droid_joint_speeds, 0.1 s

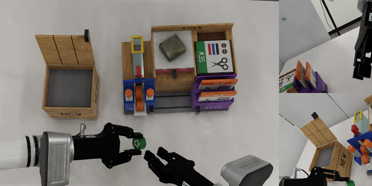R joints 2 81 -156 -125 -25 22 102, 252 -21 163, 54 69 -49, 30 -69 -66, 31. L joints -7 -95 115 86 -110 -55 120, 277 25 142, 16 -90 -41, -90 4 -44, 29. Camera 165 10 905, 28 1 -96, 5 -100 0

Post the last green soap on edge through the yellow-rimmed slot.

[0.18, 0.28, -0.01, 0.24, 0.07, 0.09, -0.01, 0.49, 0.02, -0.01, -0.02, -0.02, -0.03, -0.01, 0.00, 1.00]
